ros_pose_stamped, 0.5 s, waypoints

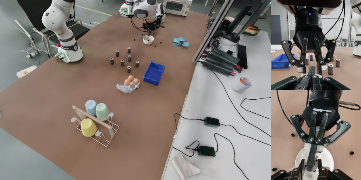R 465 51 129, -9 48 -87, 98 18 0, 30. L 465 63 148, -3 -100 1, -100 3 -1, 0. Camera 832 -1083 769, -21 54 -82, 89 45 6
right_pose: {position: {x: 0.4646, y: 0.0508, z: 0.1286}, orientation: {x: -0.619, y: -0.743, z: -0.161, w: 0.196}}
right_gripper: {position: 0.0304}
left_pose: {position: {x: 0.4647, y: 0.0633, z: 0.1483}, orientation: {x: 0.488, y: -0.507, z: 0.496, w: 0.509}}
left_gripper: {position: 0.0003}

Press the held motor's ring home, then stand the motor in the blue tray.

right_pose: {position: {x: 0.4656, y: 0.0539, z: 0.1335}, orientation: {x: -0.619, y: -0.741, z: -0.167, w: 0.198}}
right_gripper: {position: 0.0001}
left_pose: {position: {x: 0.4630, y: 0.0666, z: 0.1105}, orientation: {x: 0.499, y: -0.514, z: 0.485, w: 0.501}}
left_gripper: {position: 0.0004}
